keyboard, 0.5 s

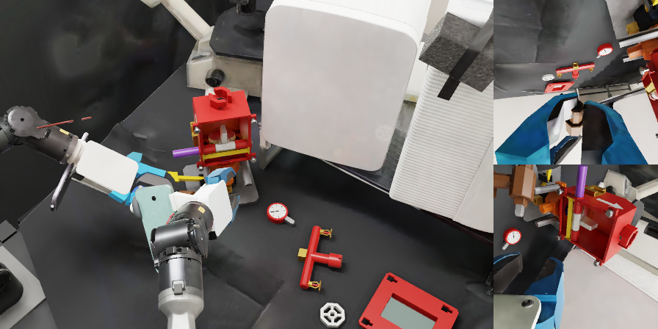R -32 866 648, 13 58 80, -26 -76 60, 32. L -149 937 671, 82 58 -7, 22 -20 95, 11. Camera 1119, 0 78 63, 100 0 0

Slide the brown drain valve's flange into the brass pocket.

L> d27 r4 w17 q2 l2 x11
